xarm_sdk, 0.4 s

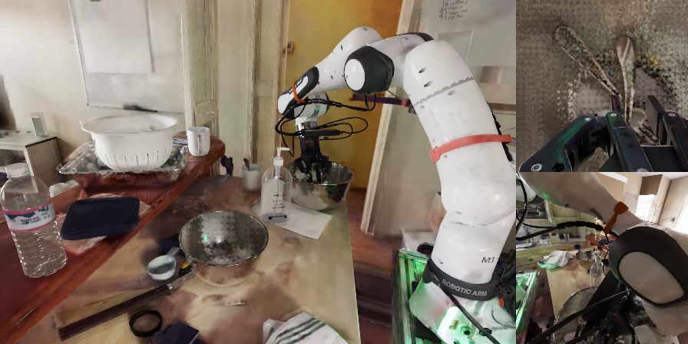R 398 -371 91, -33 40 -85, 77 64 0, 31. Camera 211 644 528, 35 -86 -38, -92 -39 3
arm.set_servo_cartesian([398.3, -371.2, 91.3, -179.9, -31.3, 129.6])
arm.set_gripper_position(298)

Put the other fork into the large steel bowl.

arm.set_servo_cartesian([400.0, -376.3, 84.5, -179.8, -30.2, 130.0])
arm.set_gripper_position(287)
